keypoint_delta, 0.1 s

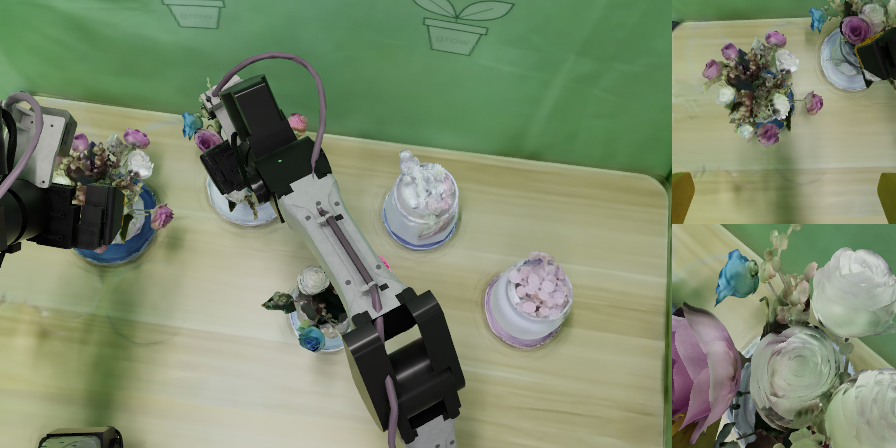R -127 948 457, -35 80 50, 83 1 56, 67. L -295 765 310, 8 87 49, 99 0 -17, 94. Camera 1081, 0 94 34, 100 0 0

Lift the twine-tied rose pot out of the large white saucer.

R500488501530497529463496483
